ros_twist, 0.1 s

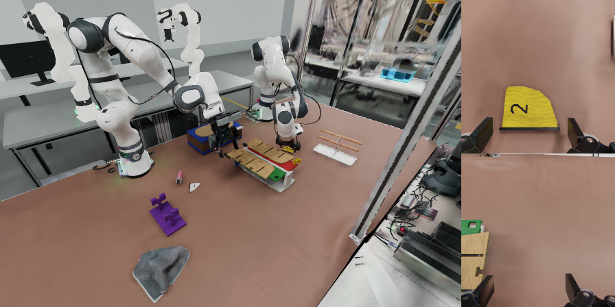R 461 -237 241, 47 3 -88, 9 -100 1, 84. L 420 280 21, -17 50 -85, 95 32 0, 85. Camera 1050 -716 775, -63 52 -58, 64 77 0

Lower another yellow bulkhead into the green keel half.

right_twist: {linear: {x: 0.000, y: 0.000, z: 0.000}, angular: {x: 0.00, y: 0.00, z: 0.00}}
right_gripper: {position: 0.085}
left_twist: {linear: {x: 0.004, y: 0.001, z: 0.001}, angular: {x: 0.00, y: 0.00, z: 0.00}}
left_gripper: {position: 0.085}
